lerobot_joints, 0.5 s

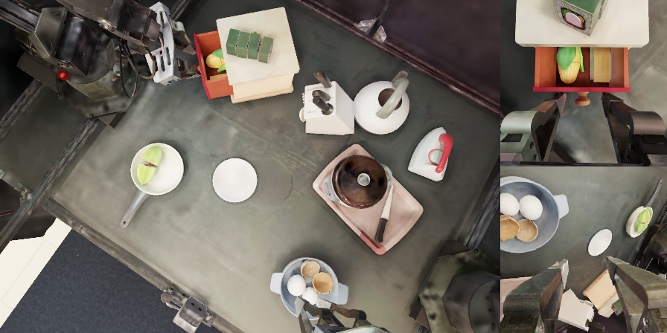R joints 40 -17 38 -31 45 -48, -161 -151 186, 0 57 -82, -27 79 55, 41. L joints 22 -35 65 17 41 147, 115 282 94, 27 -28 -92, -71 -70 0, 46. Camera -101 1 726, 14 9 -99, 53 -84 0
{"right_j1.pos": 40.3, "right_j2.pos": -16.8, "right_j3.pos": 37.6, "right_j4.pos": -31.1, "right_j5.pos": 44.7, "right_j6.pos": -47.6, "right_grip.pos": 65, "left_j1.pos": 21.8, "left_j2.pos": -35.4, "left_j3.pos": 65.4, "left_j4.pos": 17.1, "left_j5.pos": 41.0, "left_j6.pos": 147.4, "left_grip.pos": 73}

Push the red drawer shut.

{"right_j1.pos": 40.3, "right_j2.pos": -16.8, "right_j3.pos": 37.6, "right_j4.pos": -31.1, "right_j5.pos": 44.7, "right_j6.pos": -47.6, "right_grip.pos": 66, "left_j1.pos": 24.5, "left_j2.pos": -30.7, "left_j3.pos": 63.6, "left_j4.pos": 17.9, "left_j5.pos": 36.8, "left_j6.pos": 148.1, "left_grip.pos": 73}
